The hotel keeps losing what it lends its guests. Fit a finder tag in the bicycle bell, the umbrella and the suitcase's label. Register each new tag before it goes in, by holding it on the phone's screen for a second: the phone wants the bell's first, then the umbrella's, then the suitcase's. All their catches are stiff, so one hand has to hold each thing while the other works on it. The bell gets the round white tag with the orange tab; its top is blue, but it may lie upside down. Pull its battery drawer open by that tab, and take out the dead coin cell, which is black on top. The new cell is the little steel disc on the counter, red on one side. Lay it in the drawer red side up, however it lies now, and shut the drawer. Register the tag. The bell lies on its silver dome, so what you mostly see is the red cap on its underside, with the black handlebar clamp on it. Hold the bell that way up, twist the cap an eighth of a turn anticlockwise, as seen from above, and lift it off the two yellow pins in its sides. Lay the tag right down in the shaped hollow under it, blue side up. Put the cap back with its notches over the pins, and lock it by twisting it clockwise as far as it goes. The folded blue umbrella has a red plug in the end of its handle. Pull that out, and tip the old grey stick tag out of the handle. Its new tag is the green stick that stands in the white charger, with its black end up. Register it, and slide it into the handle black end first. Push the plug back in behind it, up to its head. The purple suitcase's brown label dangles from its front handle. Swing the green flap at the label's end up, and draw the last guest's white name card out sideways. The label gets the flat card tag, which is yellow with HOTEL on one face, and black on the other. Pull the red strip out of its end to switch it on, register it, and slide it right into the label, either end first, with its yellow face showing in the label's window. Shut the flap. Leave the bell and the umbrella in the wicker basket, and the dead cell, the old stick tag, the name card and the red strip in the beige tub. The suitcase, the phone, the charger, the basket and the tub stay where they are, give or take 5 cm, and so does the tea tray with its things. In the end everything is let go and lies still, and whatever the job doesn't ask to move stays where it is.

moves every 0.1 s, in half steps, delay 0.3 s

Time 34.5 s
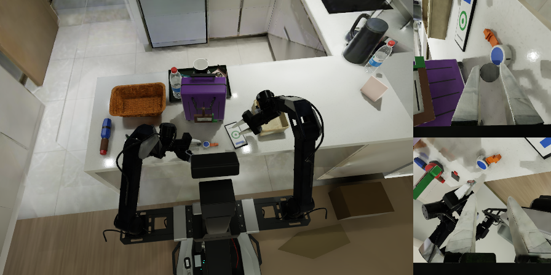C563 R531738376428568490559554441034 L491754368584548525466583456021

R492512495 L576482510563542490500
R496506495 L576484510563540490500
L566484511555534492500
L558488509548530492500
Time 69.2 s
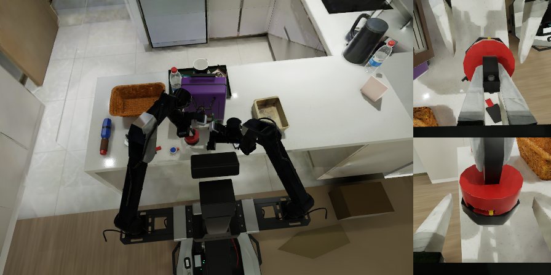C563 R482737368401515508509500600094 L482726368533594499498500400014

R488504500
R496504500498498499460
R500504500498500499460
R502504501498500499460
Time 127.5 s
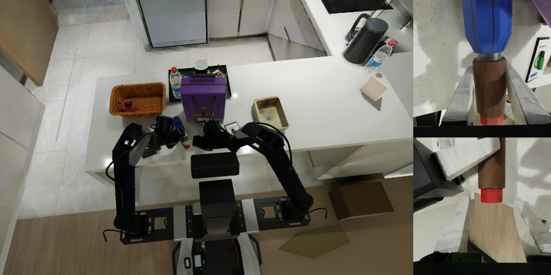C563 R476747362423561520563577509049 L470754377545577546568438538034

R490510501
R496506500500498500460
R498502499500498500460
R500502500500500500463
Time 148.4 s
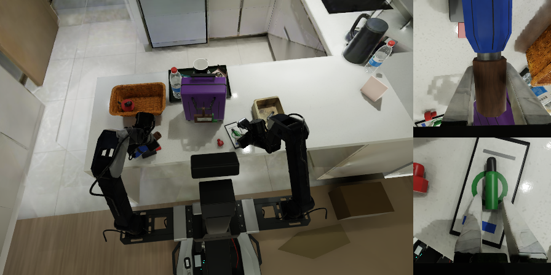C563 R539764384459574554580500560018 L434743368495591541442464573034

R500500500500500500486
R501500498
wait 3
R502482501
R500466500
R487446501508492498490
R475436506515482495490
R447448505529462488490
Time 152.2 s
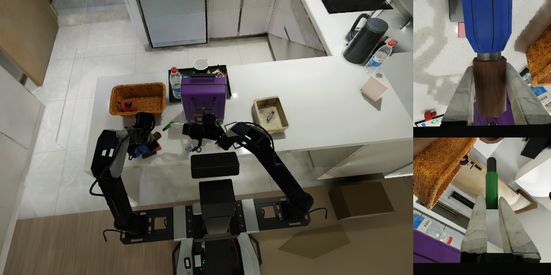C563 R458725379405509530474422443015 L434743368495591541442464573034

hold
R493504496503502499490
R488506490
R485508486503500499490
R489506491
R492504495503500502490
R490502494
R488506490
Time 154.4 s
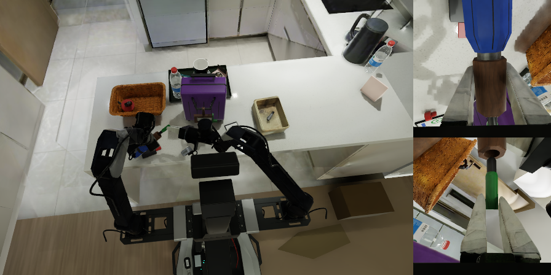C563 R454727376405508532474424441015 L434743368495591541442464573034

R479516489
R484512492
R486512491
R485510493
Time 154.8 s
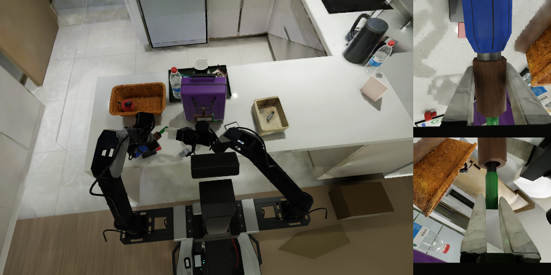C563 R451729375405508532474424441015 L434743368495591541442464573034

R485510493
R488510493
R490510494
R488510493
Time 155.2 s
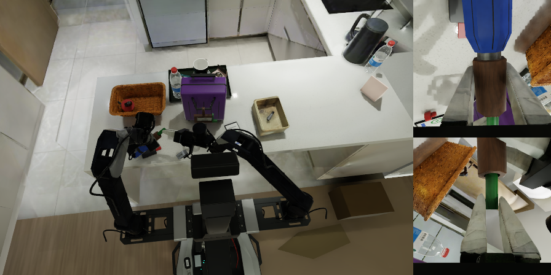C563 R448731374405508532474424441015 L434743368495591541442464573034

R485512493
R492508495
R497504498
hold
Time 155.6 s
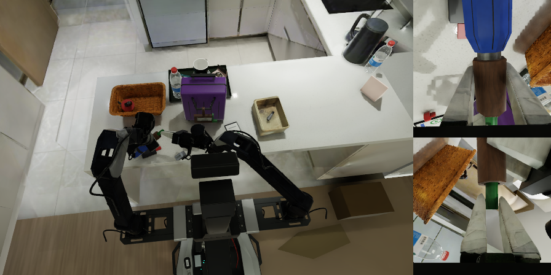C563 R446733373405508531474424441015 L434743368495591541441464573034

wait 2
R500502500498500499518
R500502500498500499518
R500500500500500500515
hold
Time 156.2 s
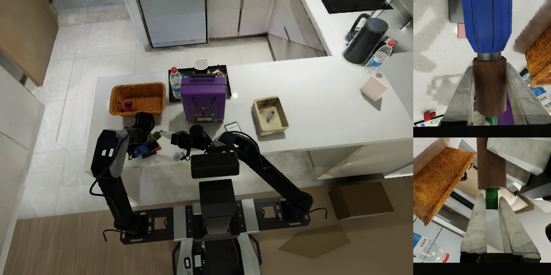C563 R445733373405508531474424441016 L434743368495591541442464573034

hold
hold
hold
R523490505
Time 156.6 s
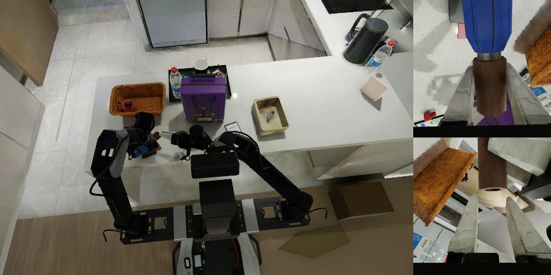C563 R445734373405508531474424441031 L434743368495591541442464573034

R547480508503502499500
R564478512488504500500
R570482516477508499500
R561504512455516500500
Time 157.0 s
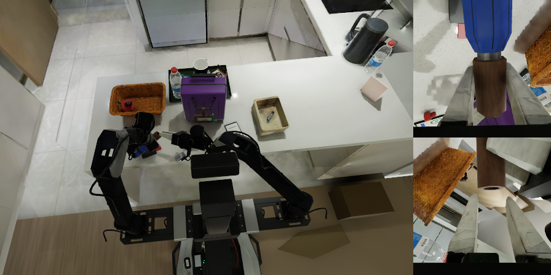C563 R447733372405508531474424441031 L434743368495591541442464573034

R547522508438520501500
R543532506431524501506
R544534505430528503506
R547532504431532504507
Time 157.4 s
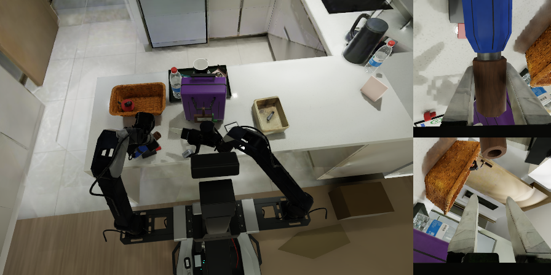C563 R459730376408514537472412462031 L434743368495591541442464573034

R550530503433534505500
R557532500435536506505
R559532497436540507500
R563534495438542508500
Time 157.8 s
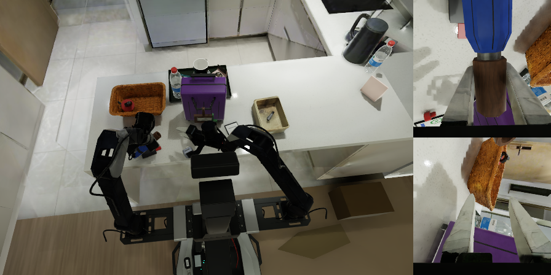C563 R466736376415530543474405515039 L434743368495591541442464573034

R564532493439544506500
R569532492441546507506
R571528488444548510506
R573528485447552509505
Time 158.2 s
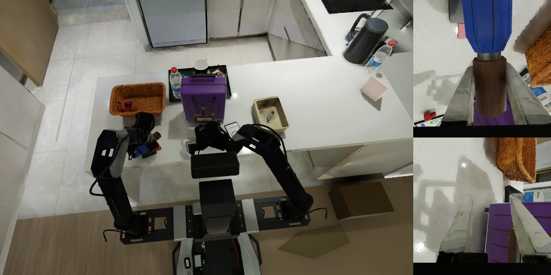C563 R477742376426546549493421562043 L434743368495591541442464573034

R577530483448554507500
R579526479451556509500
R583526477453560511500
R585524474458562511500
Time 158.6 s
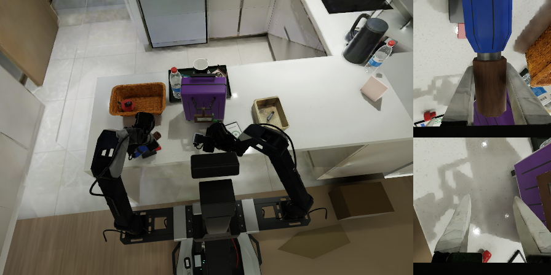C563 R490747374440560552526452584049 L434743368495591541442464573034

R589522471461562509500
R588520470467560507500
R582516471470558507500
R561516479480540506500
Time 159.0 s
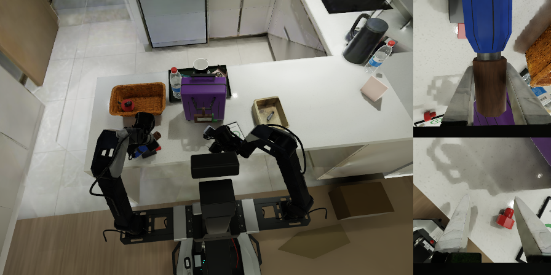C563 R505751370457572554565483574050 L434743368495591541442464573034

R541514488487526501500
R517516499494512501500
R500518507
R497514508
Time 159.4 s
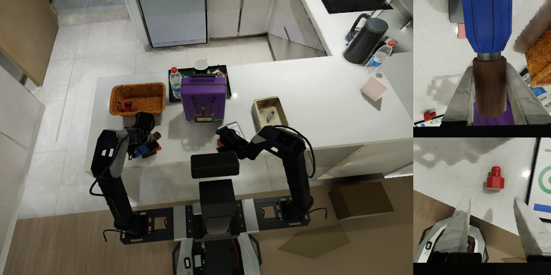C563 R518754366471579553587499549050 L434743368495591541442464573034

R502510501
hold
hold
hold
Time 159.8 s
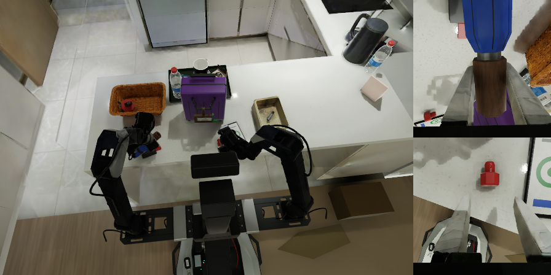C563 R519756366473580553589500546050 L434743368495591541442464573034

R493514512
R488524523
R489526521
R492524516
R491520514
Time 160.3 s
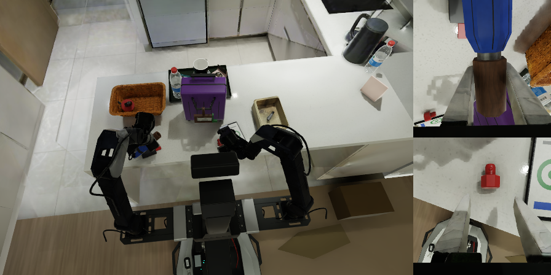C563 R518757368473580553589500546050 L434743368495591541442464573034

R491518514
R496518510
R497510505
R497510505
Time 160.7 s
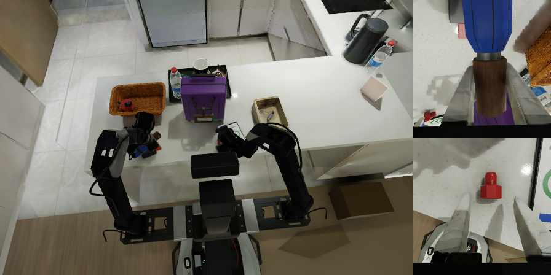C563 R517761371473580553589500546050 L434743368495591541442464573034

R495510508
R495514508
R497514508
R498510503500502500460
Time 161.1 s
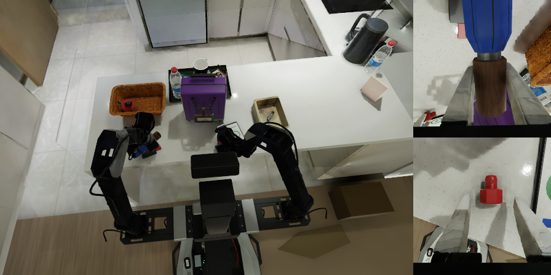C563 R516763372473580553589500546050 L434743368495591541442464573034

R499504502500502500460
R499502502500500500463
R499500502500500500473
R500500500500500500473
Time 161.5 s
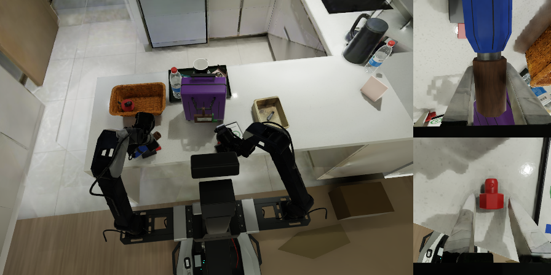C563 R515765373473580553589500546032 L434743368495591541442464573034

R500502500500500500473
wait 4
R498482496
R496466495
R485448502506490499490
R472438511510480499490
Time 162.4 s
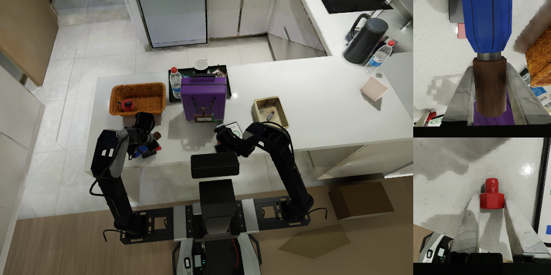C563 R515765373473580553589500546027 L434743368495591541442464573034

R447452516520460494490
R427470522530444490490
R415480522537438490490
R418482521539438487490
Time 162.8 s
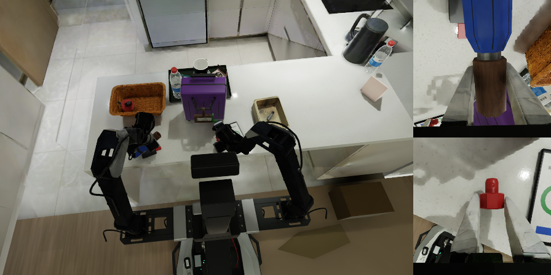C563 R512757374470579554584495555027 L434743368495591541442464573034

R419476520544440487490
R418470517547442489490
R423470513550444489490
R425470509551446487490
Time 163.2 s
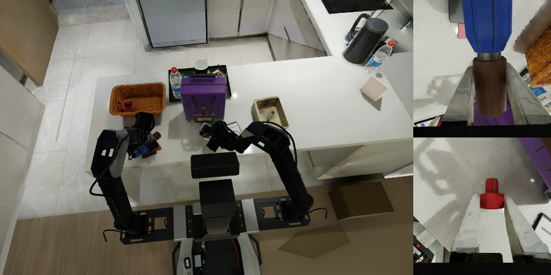C563 R498753379453569556551470580027 L434743368495591541442464573034

R428468509552450488490
R430466505557452489490
R434464503560454488490
R436466500561456489490
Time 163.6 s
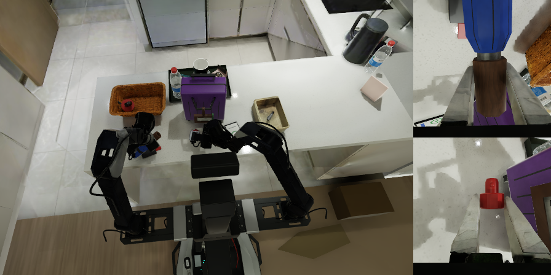C563 R484748381437555555513437577027 L434743368495591541442464573034

R440464498563460490490
R444464495563464490490
R447464490565466491490
R448462488568468493490
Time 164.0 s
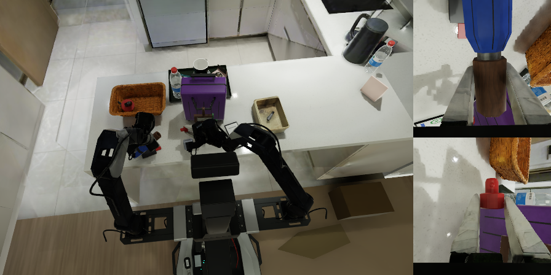C563 R471741382424539552484411543027 L434743368495591541442464573034

R452464486569470492490
R456466484569472492490
R461466483567478495490
R466466483563482497490
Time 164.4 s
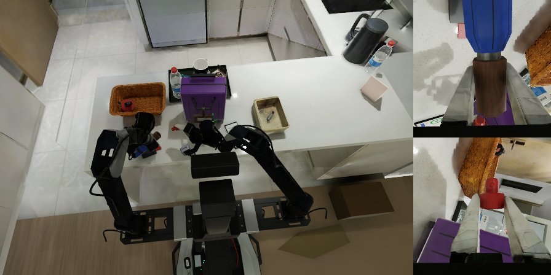C563 R462734381414522547472404492027 L434743368495591541442464573034

R472480485543488499490
R478490486528492501490
R480500490514496500490
R482508491
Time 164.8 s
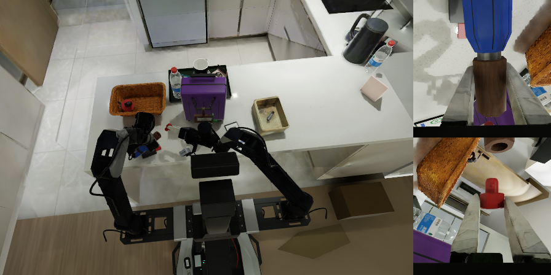C563 R455729378409507540471420447027 L434743368495591541442464573034

R488506493
R495502497
hold
hold
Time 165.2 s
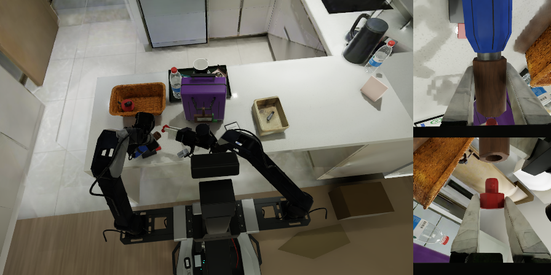C563 R451729376408503538473425440027 L434743368495591541442464573034

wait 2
R494502498
R489504495
R488508493
R486510491
R488508493
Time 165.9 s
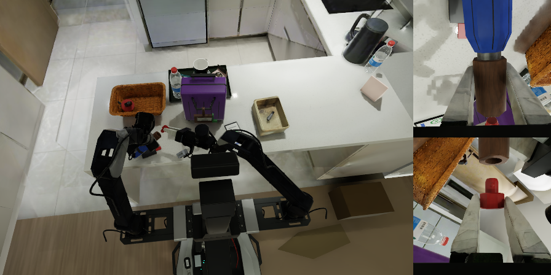C563 R451729376408503538473425439027 L434743368495591541442464573034

R488506493
R492504495
R497502498
hold
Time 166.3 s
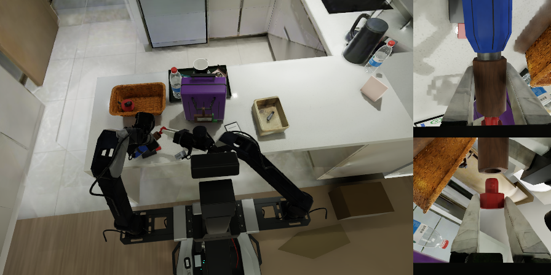C563 R448730375408503538473425439027 L434743368495591541442464573034

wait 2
R492506497
R485512493
R480516490
R478518486
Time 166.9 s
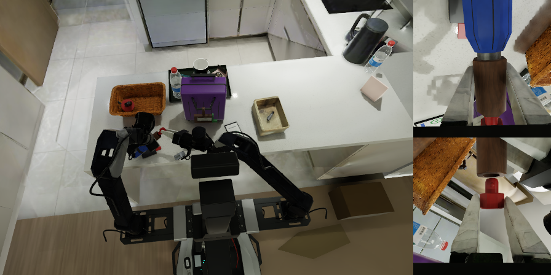C563 R448731374408503538473425439027 L434743368495591541442464573034

R477518488
R475518487
R473524483 L506500499
R473528478 L511500498
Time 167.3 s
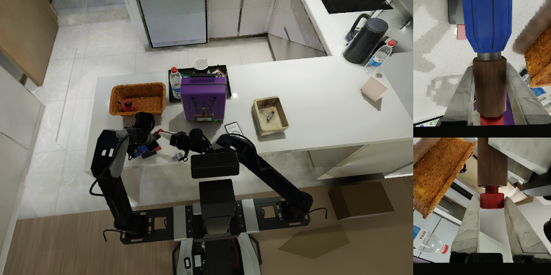C563 R444733373408502539473425439027 L433743368494591541441463572034

R480526480 L515500498500506496490
R487524480498496496490 L522500499500506496490
R490522482496496495490 L524498499502508494490
R497518486496496495490 L526498500502508494490
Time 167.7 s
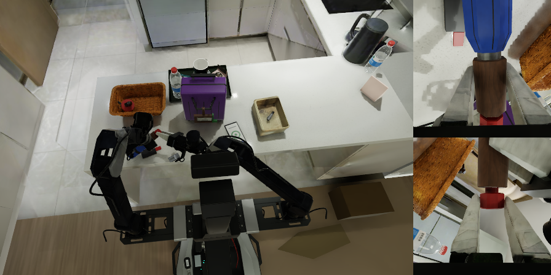C563 R441733373409500540473426439027 L430743368490591541440462570034

R502514489498496496490 L526496500500508496490
R505510492 L526496500500508496490
R506506494 L524496499500508496490
R509504496 L520496498500508496490
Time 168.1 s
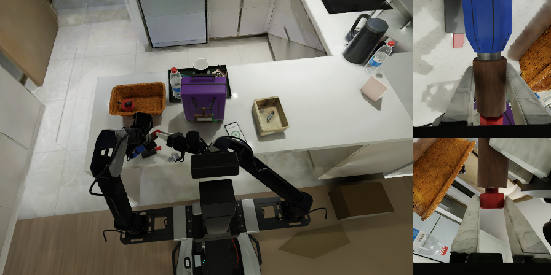C563 R441734373409500540473426439027 L430744368490591541440462570034

R513500499 L517496499500506496490
R508500498 L514496500500506496490
R503502499 L510498499
R499506497 L506500499
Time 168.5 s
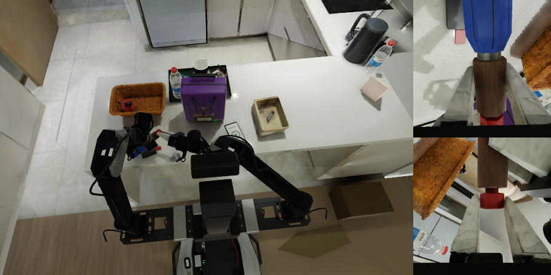C563 R443733373408501539473426439027 L432744368492591541440463571034

R499508497 L504500498
R499508497 L504500498
R499508497 L504500498
R499508497 L504500498
R499508497 L504500498
R499508497 L504500498
R499508497 L504500498
R499508497 L504500498
R499508497 L504500498
R499508497 L504500498
R488516490 L504500498
R477522483 L504500498
R471528479 L506500499
R469532474498496496490 L511500498
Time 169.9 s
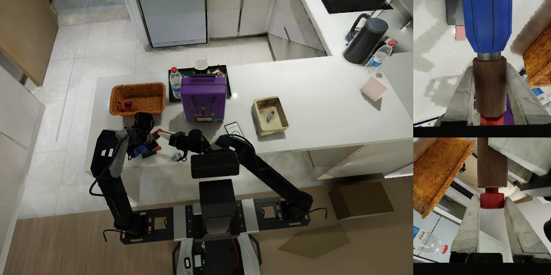C563 R444733374408501539473426439027 L433743369494591542441463572034

R476532475496494495490 L517500496499504497490
R485526479496496495490 L515500498
R500516488496496495490 L520500498500506496490
R512508496497496493490 L522500499500506496490
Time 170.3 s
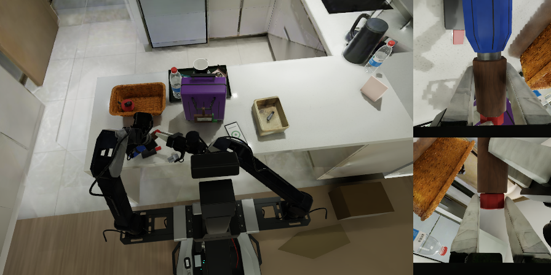C563 R441734373409499540473426439028 L431743369491591541440462571034

R518502497496496495490 L520500498500506496490
R521498501 L514500500500504496490
R512502500 L507500497
R504502500
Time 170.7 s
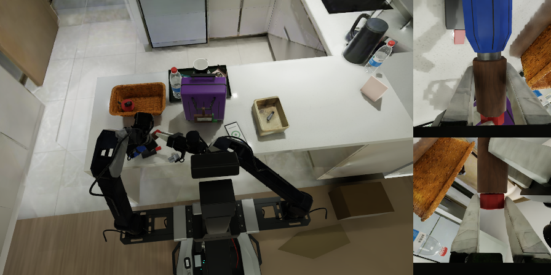C563 R442734373408501540473426439028 L432743369492591541441462571034

R501504498 L497502498
R501504498
R501504498
hold
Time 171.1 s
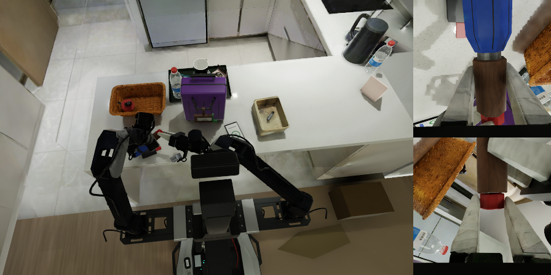C563 R444733373408502539473425439028 L434743369494591542441463572034

R499502497500500500519
R500502500500500500519
R500502500500500500516
L489500502
L491500504
L493500503
L494500501
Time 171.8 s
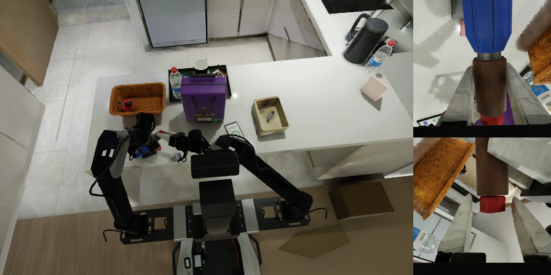C563 R444733373408502539473425439045 L435743368496591541442464573034

hold
hold
R522490502
R543482503
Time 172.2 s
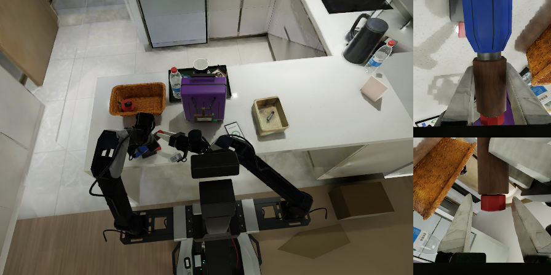C563 R444734373408502539473425439045 L434743368495591541442464573034

R563476505490502501500
R575470512479506503500
R578482512456510505500 L494490520504502505490
R577494509438514508500 L489480540509504513490
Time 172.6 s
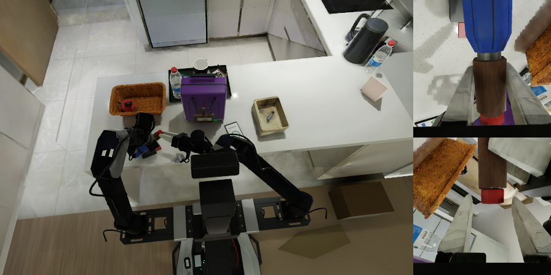C563 R448733372407503538473424440045 L434743368495591541442464573034

R576500508429514507496 L482462574518508521490
R578502507426514508500 L478450595523510527490
R579498510425516509494 L474442612528510530490
R581498511425516509500 L472436619530510531490
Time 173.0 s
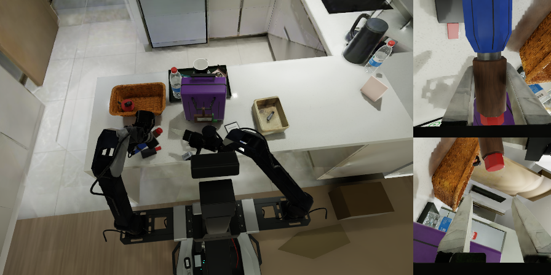C563 R462730374410512542475407472044 L432741373490589545446457572034

R579498510426514508500 L471434624532510532490
R581498511425514507500 L470434626533510530490
R578494512425516509495 L470442626531510529490
R577492513427516511495 L467448626531510529490
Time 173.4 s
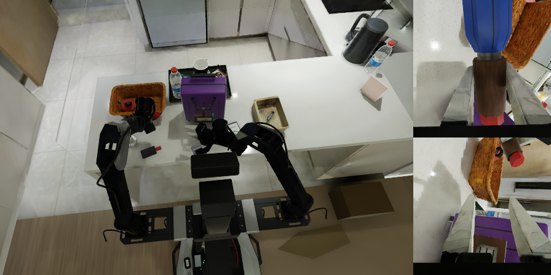C563 R476731375412528539482405527038 L427731393476576560463435567034

R577494513425516509495 L466484628524508522490
R579496514425516509500 L468516629518504516490
R577494516427516511500 L470550618509502508490
R577494516425516509500 L474570609
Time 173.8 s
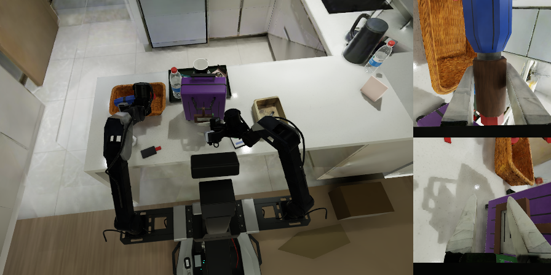C563 R491731376413540529493433574034 L421721416468557576484418555034

R577496516424516508500 L481578578498500499490
R577498516425516509500 L486568555500500500490
R573498516430516510500 L495562530498500499490
R569500515432516507500 L500562514496500500490
